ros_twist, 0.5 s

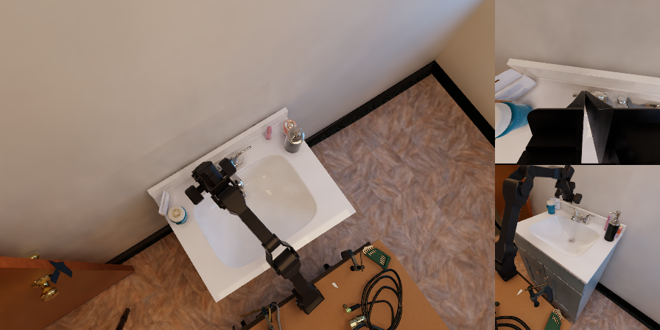R 560 84 112, 63 10 -77, 15 -99 -1, 0. Camera 195 135 1475, 22 -14 -96, -54 -84 0

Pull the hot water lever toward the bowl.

twist: {linear: {x: 0.045, y: 0.010, z: -0.034}, angular: {x: 0.00, y: 0.00, z: 0.00}}
gripper: {position: 0.000}
